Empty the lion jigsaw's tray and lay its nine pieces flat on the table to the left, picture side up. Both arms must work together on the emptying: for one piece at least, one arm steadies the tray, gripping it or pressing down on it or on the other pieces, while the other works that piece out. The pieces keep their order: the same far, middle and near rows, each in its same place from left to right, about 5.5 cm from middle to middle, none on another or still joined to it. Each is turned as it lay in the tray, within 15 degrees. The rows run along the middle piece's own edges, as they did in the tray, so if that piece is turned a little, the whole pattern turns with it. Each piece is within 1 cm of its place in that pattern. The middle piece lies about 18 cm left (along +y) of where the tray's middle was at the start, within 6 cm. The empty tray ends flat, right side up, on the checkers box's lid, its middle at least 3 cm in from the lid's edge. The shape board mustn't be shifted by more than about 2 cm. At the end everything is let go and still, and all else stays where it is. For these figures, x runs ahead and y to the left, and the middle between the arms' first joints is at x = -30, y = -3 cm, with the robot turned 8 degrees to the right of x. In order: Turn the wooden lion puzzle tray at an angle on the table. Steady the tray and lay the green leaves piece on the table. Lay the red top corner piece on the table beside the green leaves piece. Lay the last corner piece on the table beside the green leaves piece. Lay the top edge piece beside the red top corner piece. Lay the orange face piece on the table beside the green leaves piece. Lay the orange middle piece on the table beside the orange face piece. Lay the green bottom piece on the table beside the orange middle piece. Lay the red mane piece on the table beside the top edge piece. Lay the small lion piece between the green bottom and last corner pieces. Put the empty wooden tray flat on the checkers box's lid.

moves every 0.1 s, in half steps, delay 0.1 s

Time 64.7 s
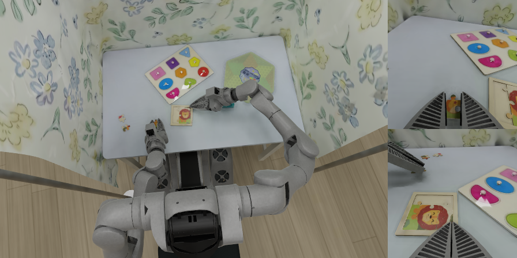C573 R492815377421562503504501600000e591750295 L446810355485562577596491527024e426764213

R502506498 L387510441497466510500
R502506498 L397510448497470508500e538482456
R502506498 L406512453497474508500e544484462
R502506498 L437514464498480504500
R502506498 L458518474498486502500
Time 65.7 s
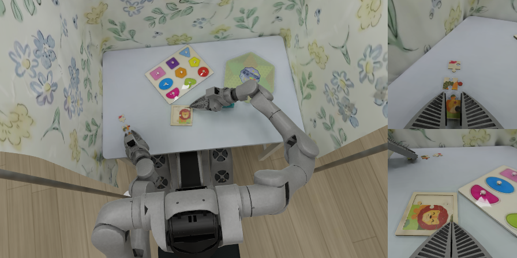C573 R492815377421562503504501600000e591750295 L417815342459561567585498553024e435759201

R502506498 L499508494
R502506498 L499506494
R502506498 L498504496
R502506498 L498502496
R502506498 L498502498
R502506498
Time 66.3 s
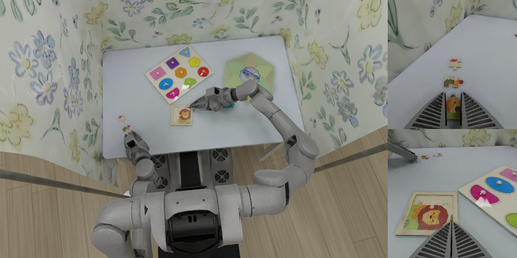C573 R492815377421562503504501600000e591750295 L417815341458562567584499554024e437759201

R502506498
R502506498
R502506498
R502506498 L500502500500500500514
R502506498 L500500500500500500509
R502506498 L500500500
R502506498
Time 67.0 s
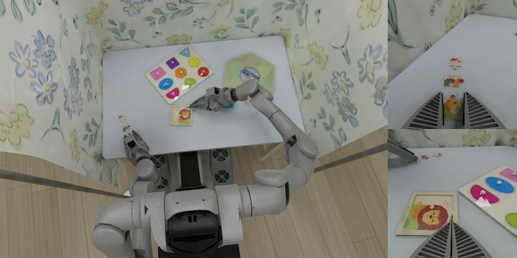C573 R492815377421562503504501600000e591750295 L417816341458562567585499553034e437759201

R502506498
R502506498
R502506498 L500494500
R502506498 L500490500
R502506498 L500484500500500500505
R502506498 L500484498500500500505
R502506498 L512486503500502500500e514502503
